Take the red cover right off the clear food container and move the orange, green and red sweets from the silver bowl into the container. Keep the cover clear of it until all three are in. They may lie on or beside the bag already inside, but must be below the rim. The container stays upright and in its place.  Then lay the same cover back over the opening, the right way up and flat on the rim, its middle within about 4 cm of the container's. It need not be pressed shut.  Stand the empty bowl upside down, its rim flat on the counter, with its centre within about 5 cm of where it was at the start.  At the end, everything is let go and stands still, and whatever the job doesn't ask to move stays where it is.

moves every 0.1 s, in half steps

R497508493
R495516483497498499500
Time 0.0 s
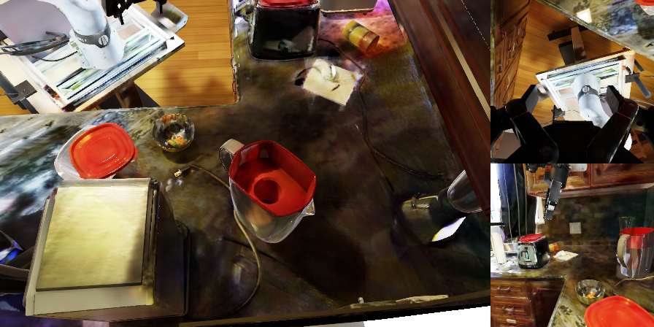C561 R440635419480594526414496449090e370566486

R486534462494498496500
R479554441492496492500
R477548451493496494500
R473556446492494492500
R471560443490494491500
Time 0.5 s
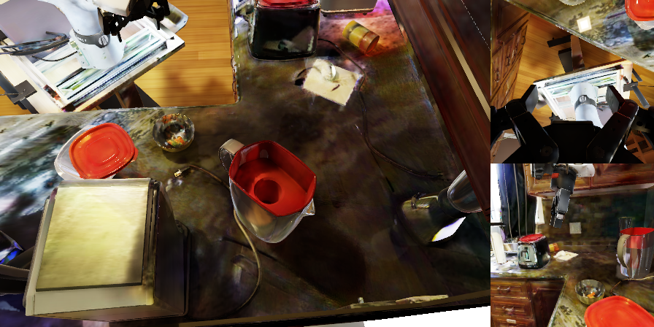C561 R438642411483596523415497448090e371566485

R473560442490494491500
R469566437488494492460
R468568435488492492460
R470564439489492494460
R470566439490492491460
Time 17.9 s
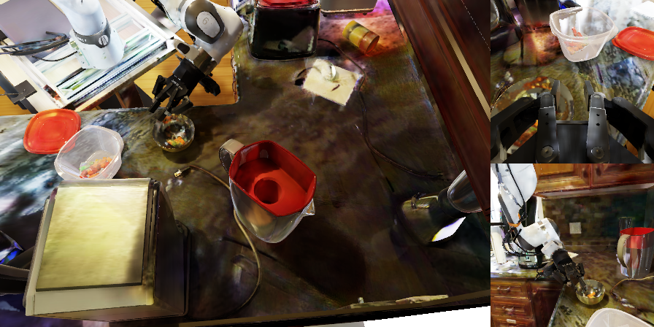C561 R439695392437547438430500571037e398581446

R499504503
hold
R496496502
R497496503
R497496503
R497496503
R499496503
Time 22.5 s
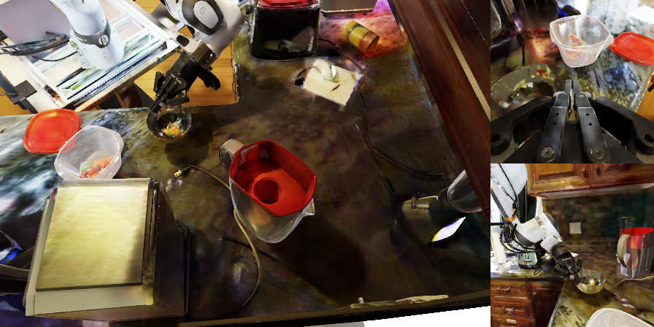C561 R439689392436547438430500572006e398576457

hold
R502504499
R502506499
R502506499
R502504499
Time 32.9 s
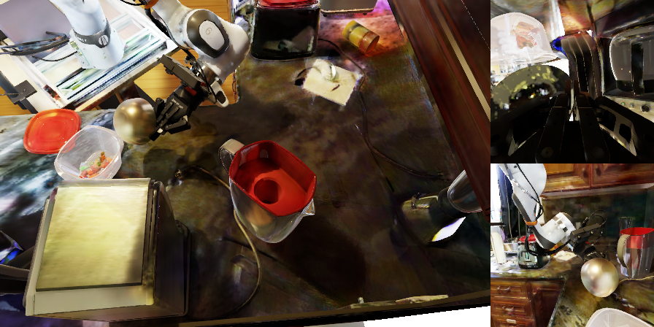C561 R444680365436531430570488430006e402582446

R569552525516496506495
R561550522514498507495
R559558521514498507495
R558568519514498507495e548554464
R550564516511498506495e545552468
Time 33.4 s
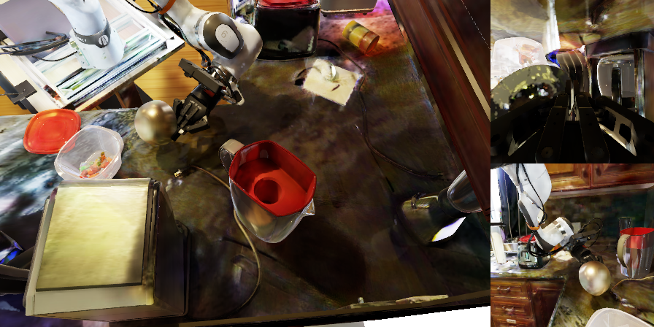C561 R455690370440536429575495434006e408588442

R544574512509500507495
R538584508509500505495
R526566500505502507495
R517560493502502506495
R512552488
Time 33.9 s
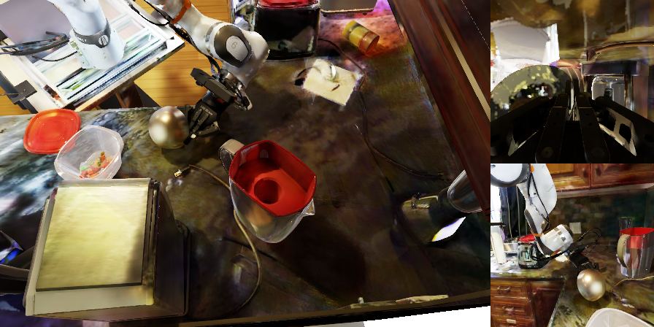C561 R461701374440540430576501435006e413594438

R509538485
R507530486494502502495
R507522486494504502540
R505516487494504501540
R503512486492504501538
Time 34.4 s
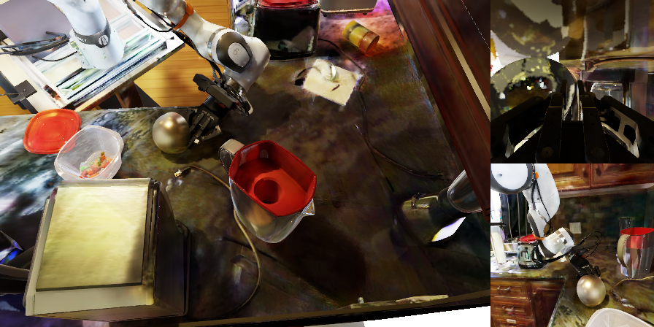C561 R461705373440540431576502435021e415597437

R503510486492502501529
R505512491494502501520
R507514495496502500511
R515520504500504496500
R520524511505504491500
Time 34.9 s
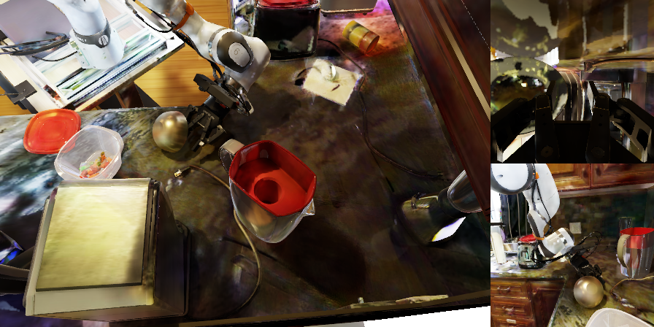C561 R462706374441540430577502436046e415597437

R529532522510504487500
R533538532514504483500
R535538535516506482500
R535536535518506481500
R532526534518506481500
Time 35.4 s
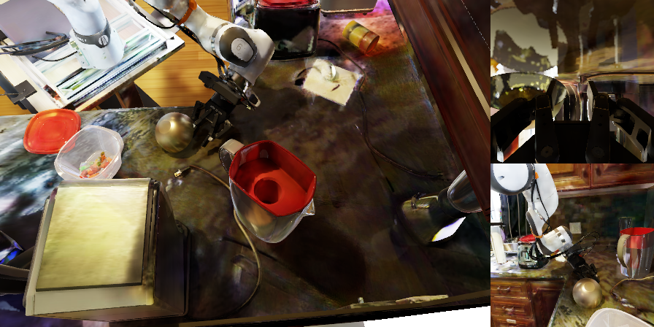C561 R469709380445551434577501437045e415597437

R532520534520506481500
R529500531524506479500
R527480528527506477500e465466509
R520456522529506477500e451450519
R514438513528504475500
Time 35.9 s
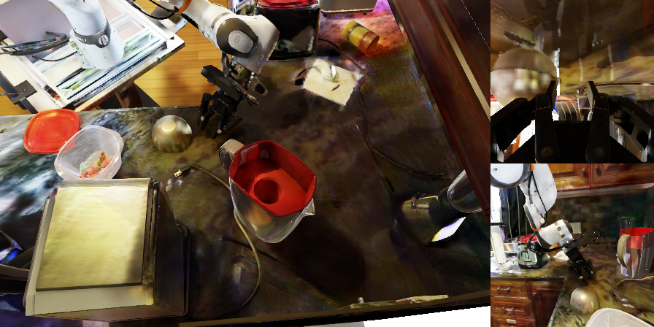C561 R476708387452568445576501435045e411593438

R506442508522502480500
R496454506517500484500
R487476506509500492500
R485494504507500497500
R486504502
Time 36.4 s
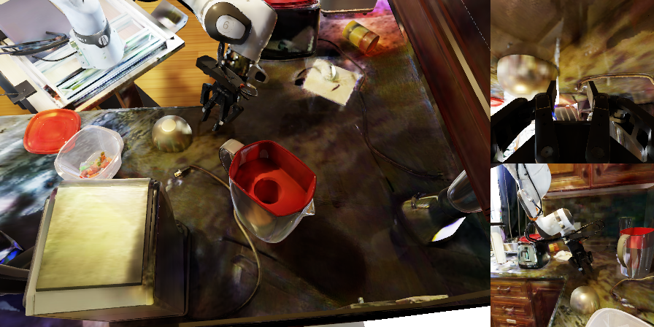C561 R477700388458576450576500435045e405586442

R487506501
R488506498
R490504498
R492504497
R495502498
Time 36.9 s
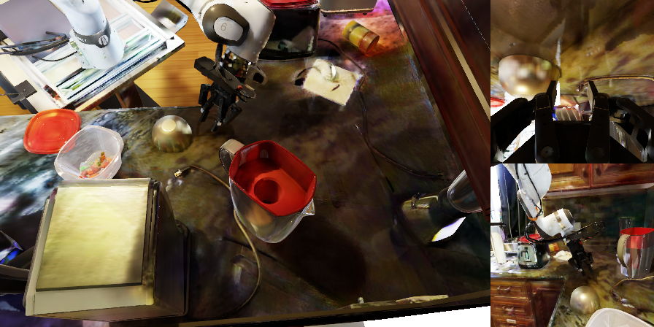C561 R476701388458576451576501435045e404586441

hold
hold
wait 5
R496488500499502498500
R493478499501504497500
R474456496503510492500
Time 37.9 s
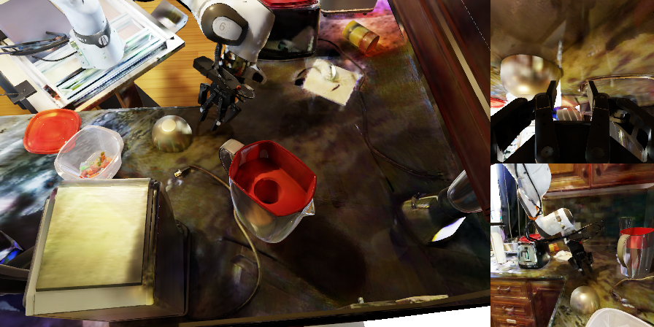C561 R476700388458578453575501434045e402585442

R458438494504512489500
R434434489503514488500
R418436485503514488500
R419450489502512488500
R411464490500512489500
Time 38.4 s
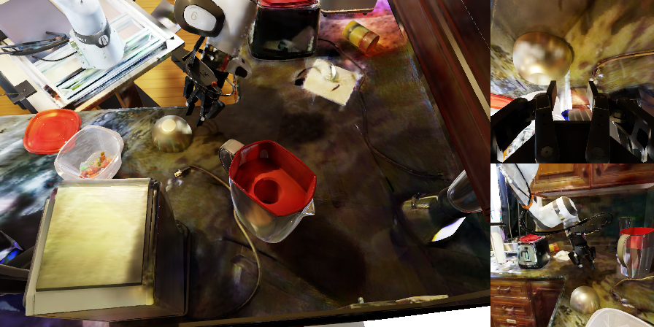C561 R465691386460583461568498427045e394577451

R407476492500512489500
R411482495501512491500
R405482493501512491500
R405484491501512491500
R411484490501510491500
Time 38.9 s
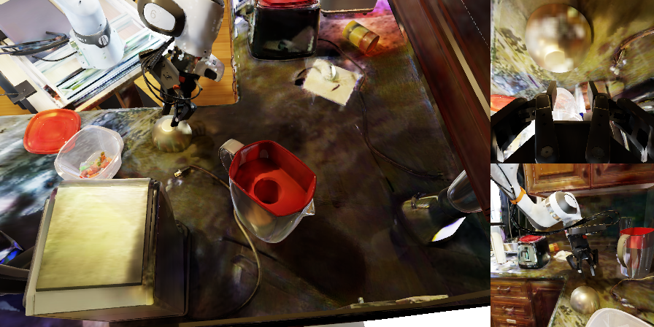C561 R449690385463587468560497420045e389570465

R406482488501510491500
R405482486500512489500
R411482486498510490500
R409482487500510489500
R410484488500510489500
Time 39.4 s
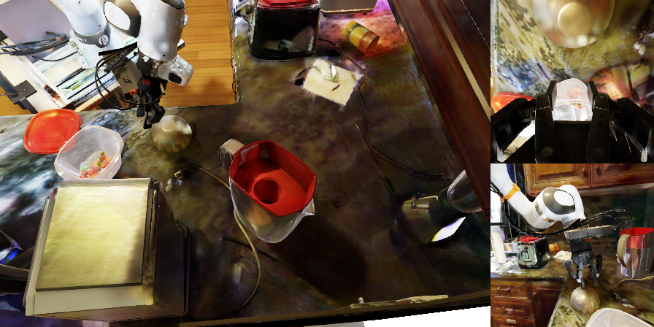C561 R432689382467591474553495415045e388568478

R417486490501510491500
R415488489502510490491
R413490489503512488491
R420490491503510488493
R417492490503510488500
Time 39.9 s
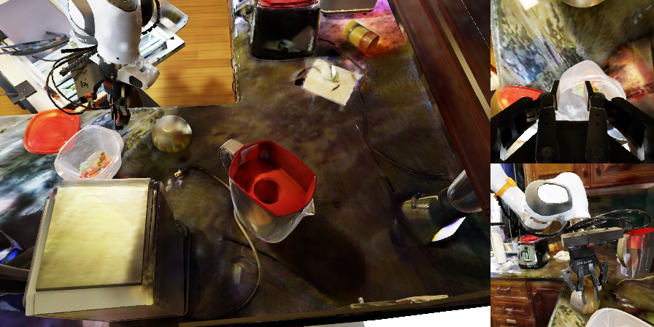C561 R415688380471594479544494410036e386567485

R417492490504510489500
R423494492504510489500
R422494490504510489500
R419496489506510489500
R424496491506508489500
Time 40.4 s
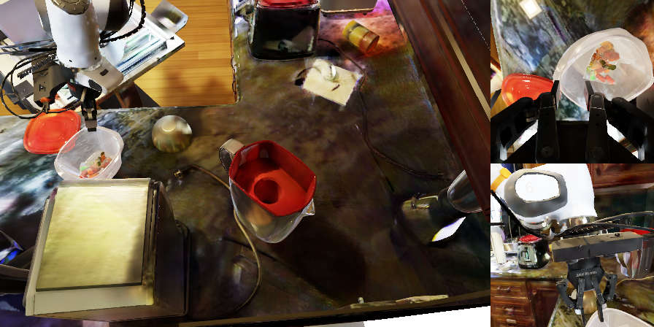C561 R398687377477596485535494407036e384567487

R422496490506508489500
R419498489505510487500
R424498491506510489500
R422500490506510489500
R420502491506510489500
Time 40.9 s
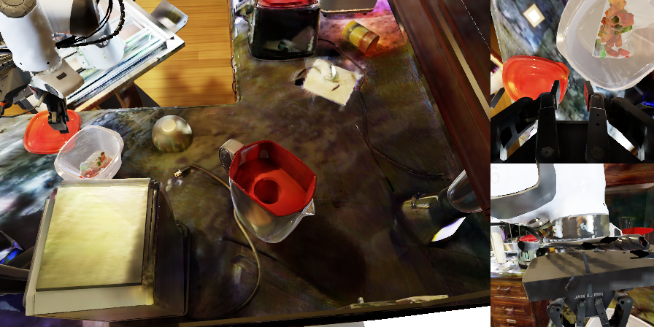C561 R382686375483598489526494404036e381566487

R426504490508508488500
R425516488508510488500
R425528487510510487500
R435532486510510487500
R443552483512510486500
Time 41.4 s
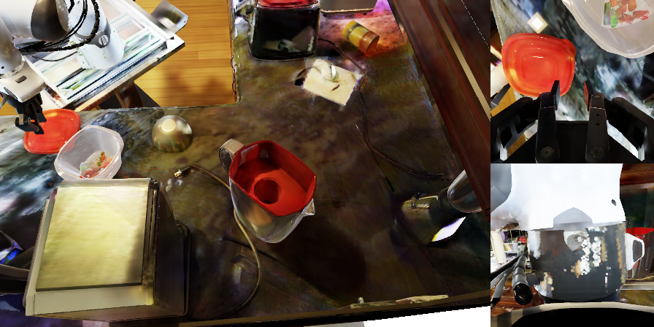C561 R366688375489599492517494402036e378566484

R452564479512510486500
R462568477510508487500
R475570478510508487500
R486564478509506490500
R494558481508504492500
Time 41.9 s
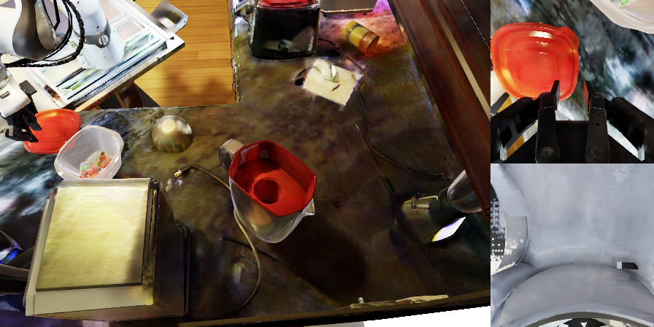C561 R359698374495600496509497400036e374567475

R498548481508502492500
R499542483506502493500
R500534485507500495500
R500532485505500496500
R501530487505500496500
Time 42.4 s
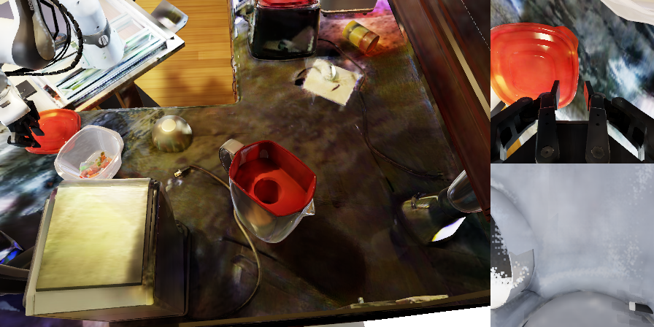C561 R358703374498600498506498400036e373567469

R503530486505500496500
R502530488507498495500
R503526488505498496500
R503522488506498498500
R503516488
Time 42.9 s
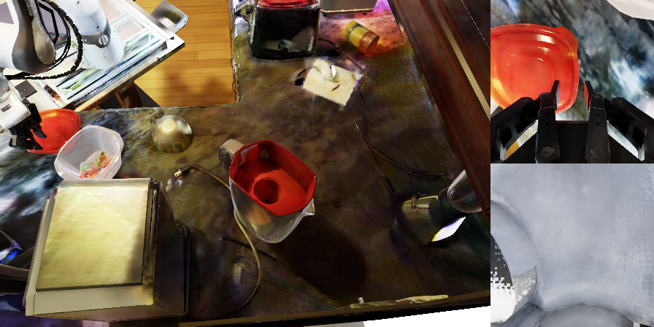C561 R358706374499600498505498400036e372568467

R503514488
R502512488
R502512490
R503512492
R502510495
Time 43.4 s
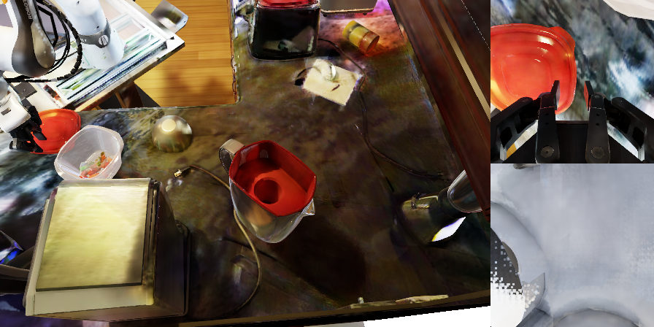C561 R358707372500600499505499400036e371568465

R501506497
R503500501
R502496504
R502494506
R501494506
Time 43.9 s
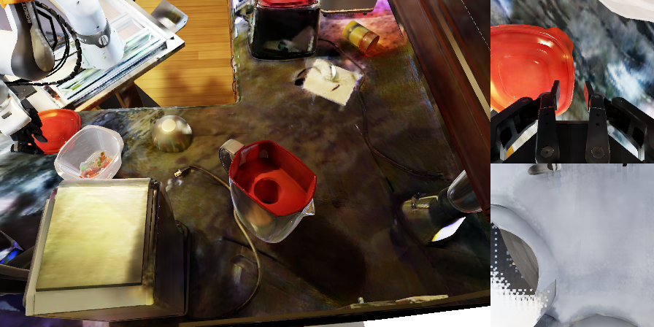C561 R359708372500600501506500400036e371569463

R500496504
R498496505
R500496504
R500496504
R500496504
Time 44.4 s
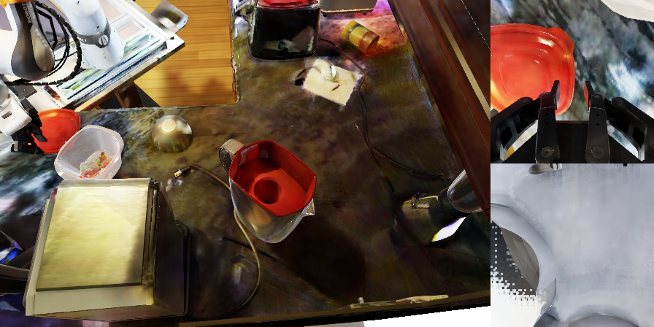C561 R359708372500600501506501400036e371569463

R500496504
R500498504
R500500504
R500502504
R502502504
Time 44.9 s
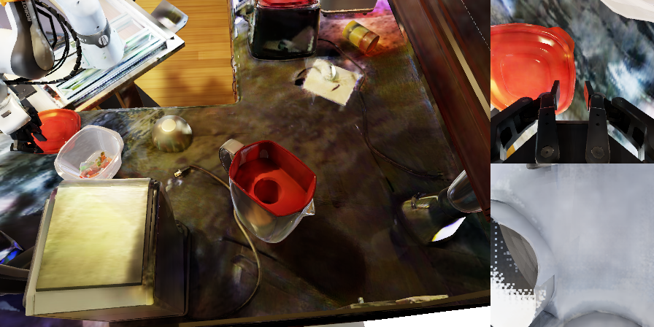C561 R359708372500600501506501400036e371569463

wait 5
R499506498
R499514498
R498528496
R499540494
R498548490
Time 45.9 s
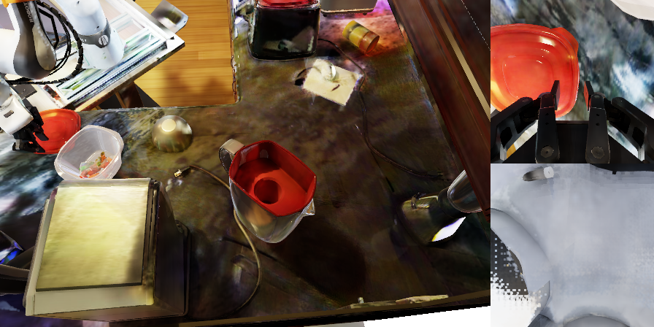C561 R359709373500600501506501400036e371569463

R499556487
R499548487
R499540487
R499528487
R498522486
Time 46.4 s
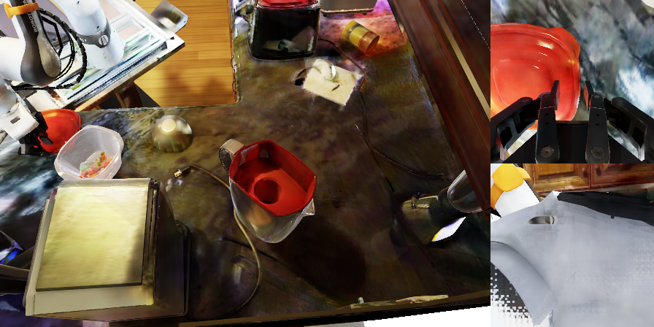C561 R359715374500600501506501400036e370570459

R498518486497498499464
R498516486497498499464
R498514486497498499466
R499514487497498499476
R499514487497498499485
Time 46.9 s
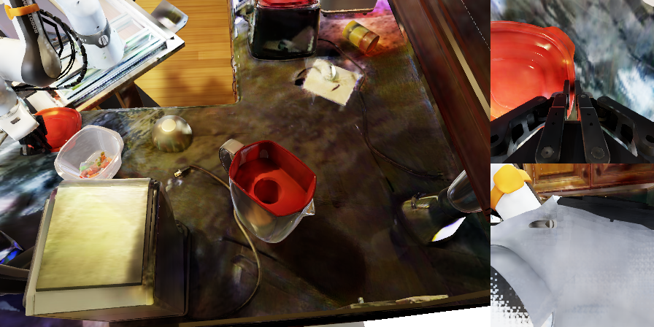C561 R359715373500600501506501400010e370570458

R498516490499498498491
R499504492499498498491
R499492494502500499491
R499462494
R499432494
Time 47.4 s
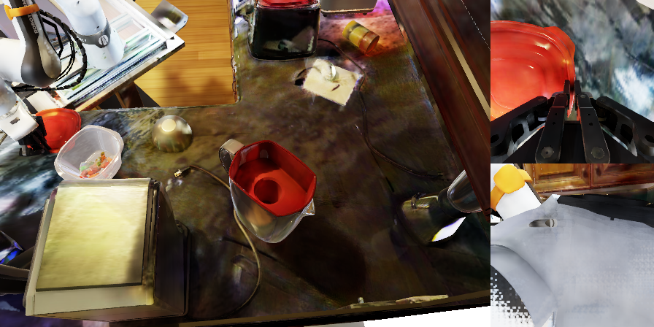C561 R359715372499600500507500400009e370570459

R499394498
R501366502
R501356508
R501360513
R502388514
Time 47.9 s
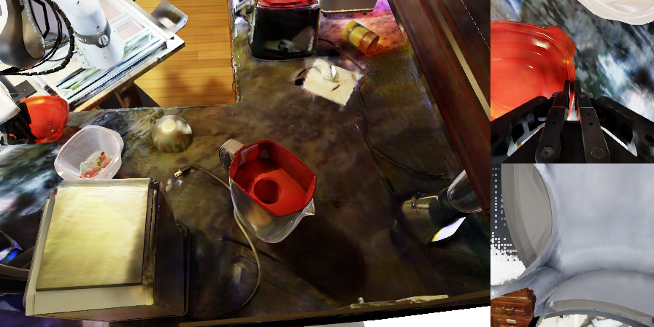C561 R358695370498600500507500400009e373567470

R504416515
R506450513
R507472512
R507482510
R506486508502500495492
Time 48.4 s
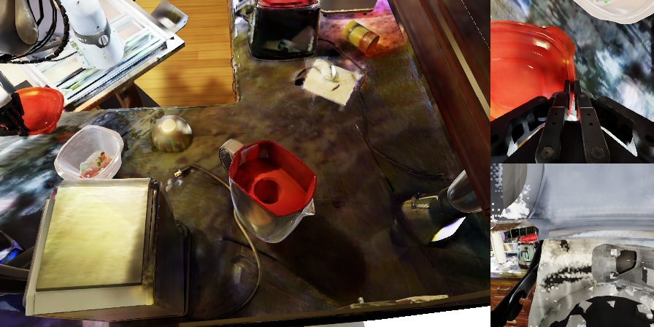C561 R358689371498600499507500400009e374566476

R508486508
R508486508
R505486507
R502486506
R501490502
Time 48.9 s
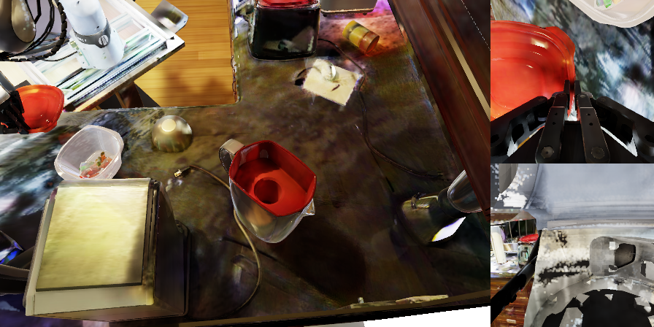C561 R359687372500600500507500400009e374566477

R501496502
hold
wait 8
R502504495500504500492
R507504491500510500492
R514502477500522500492
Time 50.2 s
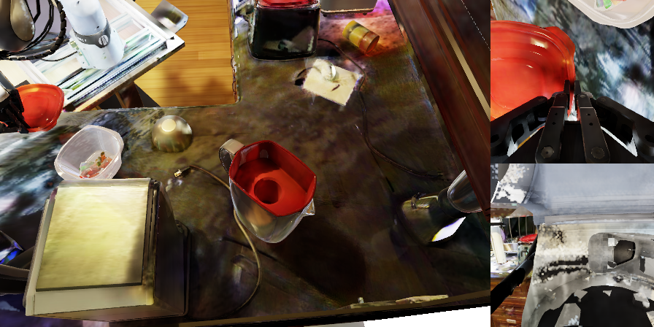C561 R359687372500600500505500400009e374566477

R524500464500534500492
R534500448500546500492
R541500439500552500492
R545502437500556500492
R545502437500558500492
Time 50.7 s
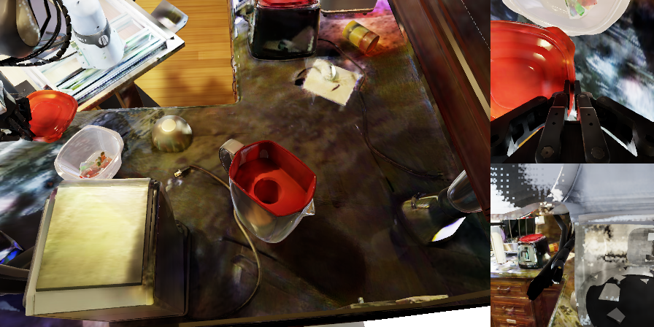C561 R364687366501600500478500403009e374567472

R546502439500560500492
R545502442501560502492
R546502445501560502492
R547504447501560502492
R546504450502558504492
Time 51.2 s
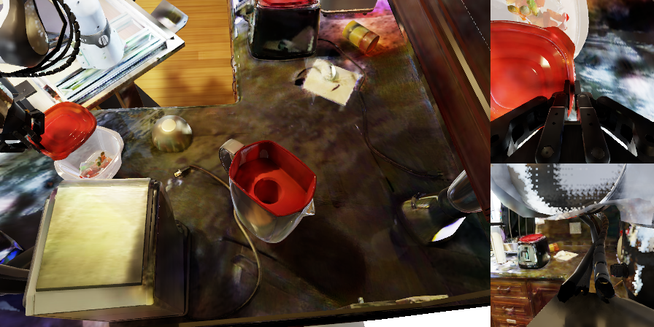C561 R373687358502600500444501417009e374568466

R547506452502558504492
R551510452502552506492
R553514451502546506492
R550522455500534504492
R543528458500524504492
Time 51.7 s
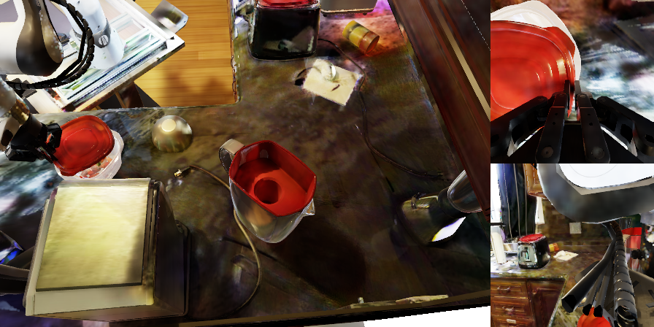C561 R382689352502600501423502436009e374570459

R527528467500514504492
R513528470498508505492
R507522475497504503492
R503516477497504503492
R502510480495504504492
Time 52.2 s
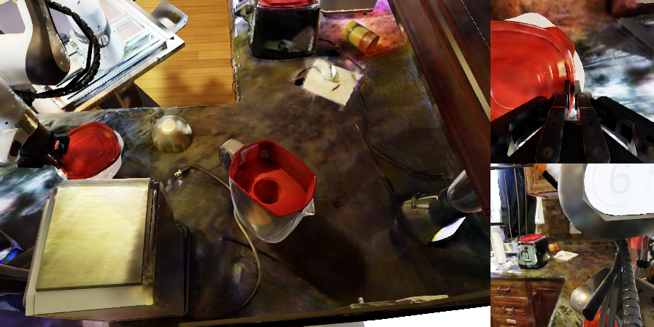C561 R384693350502600502421503439009e374572455

R503504481495502504492
R501506482495502504522
R502508484495502504522
R502508484495502504522
R502508484495502504513
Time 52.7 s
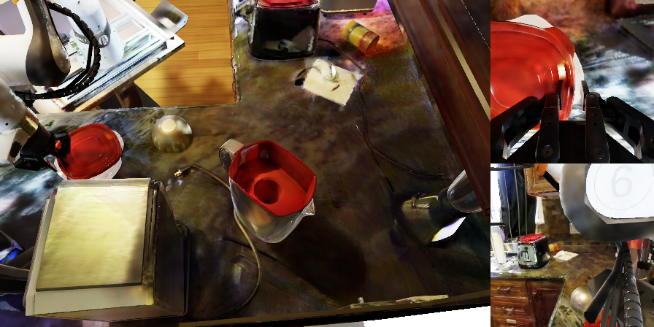C561 R385693350502600502421503439029e374572455

R502498484496502506512
R502486484496502506508
R502458490497502503539
R503432497497502503533
R501402513499502503540
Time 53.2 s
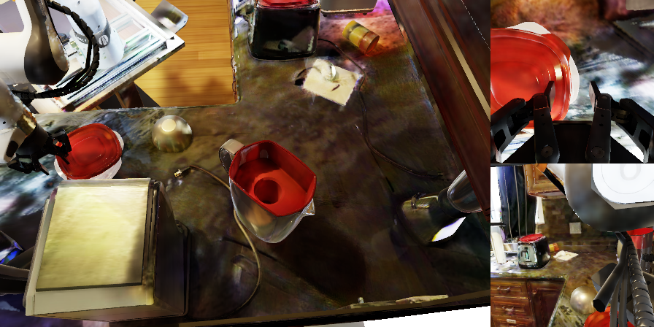C561 R384689348501600500421501439054e374571456

R500380526501502502540
R501376537501502502531
R500384541500502500523
R499410538500500500514
R499436533502500499505
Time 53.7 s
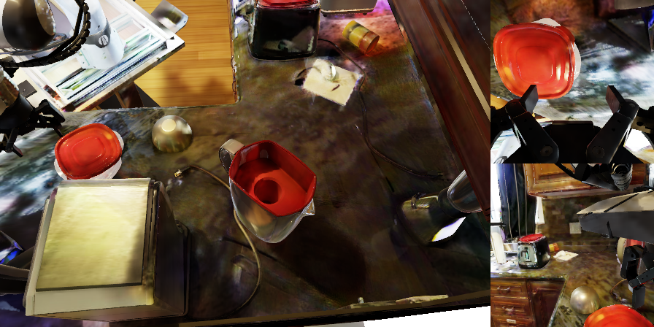C561 R384670352499600499420499440090e376568467

R497464523
R498482516
R498492510
R498496510
R497494508
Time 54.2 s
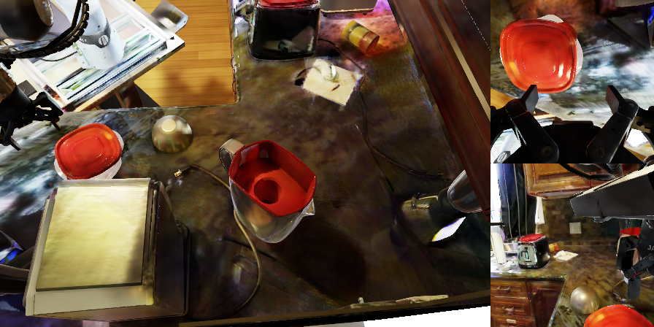C561 R385668353499600500420500440090e376567469

R496494506
R498494505
R499494503
R501496502
hold
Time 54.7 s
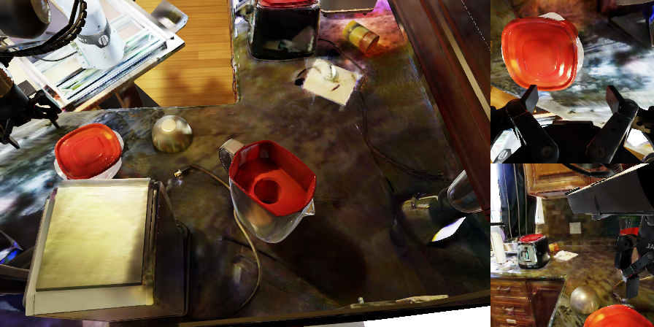C561 R384667354500600500420500440090e376567470

hold
hold
hold
hold
hold
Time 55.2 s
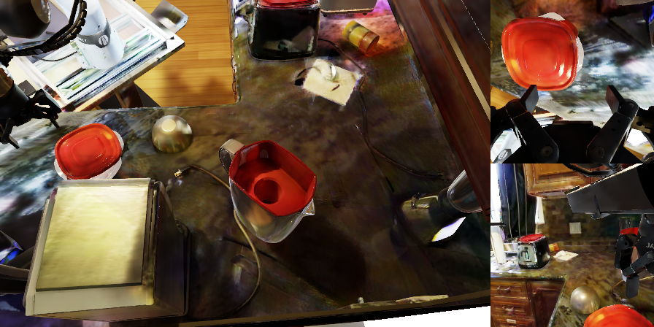C561 R384667354500600500420500440090e376567470

hold
hold
hold
hold
hold
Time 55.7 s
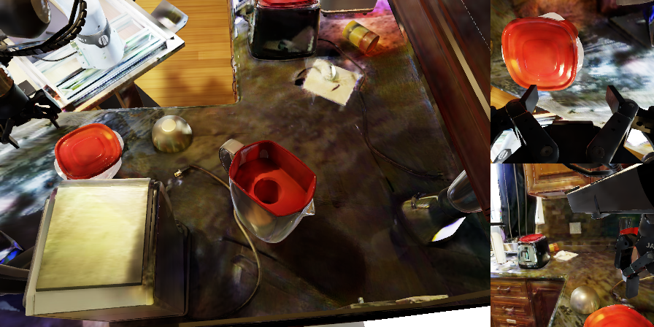C561 R384667354500600500420500440090e376567470

hold
hold
hold
hold
hold
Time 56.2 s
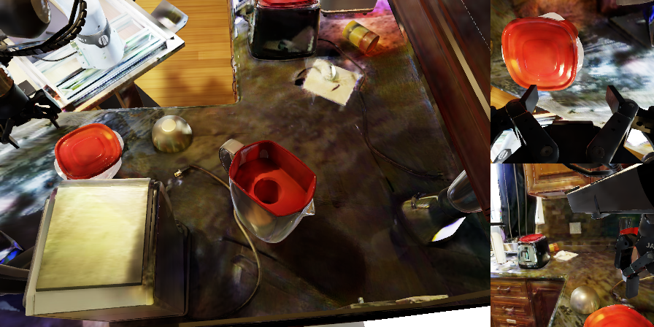C561 R384667354500600500420500440090e376567470

done
